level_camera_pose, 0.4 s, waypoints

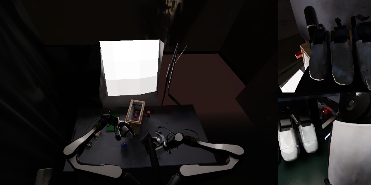R 89 967 366, -41 70 59, 67 -21 71, 61, tips 15 113 76, 16 27 82, 19 75 9, 38 72 0, 53 70 -9. L -41 934 405, 89 -1 -45, 23 87 43, 51, tips 27 -112 71, 28 -35 74, 21 -77 4, 37 -74 -6, 52 -73 -17. Camera 1165, 1 74 67, 100 -1 0
R522742342459570559567479571061t500500500i500500500m500500500r500500500l500500500 L490733351589499455523587543051t500500500i500500500m500500500r500500500l500500500

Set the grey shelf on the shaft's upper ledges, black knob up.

R509733342437546562542453577017 L490734352589499454524587543048t500498500
